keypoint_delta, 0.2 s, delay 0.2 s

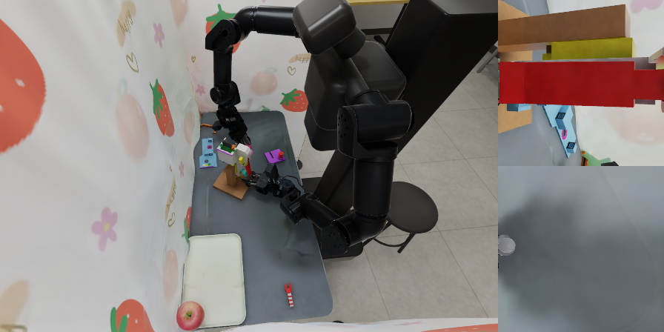R -10 924 753, 44 88 -20, 42 0 91, 23. L -15 900 549, -85 26 45, 47 1 88, 25. Camera 956, 0 83 56, 100 0 0

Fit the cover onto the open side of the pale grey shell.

R500504500512498520493498478 L500500500498500495502500503
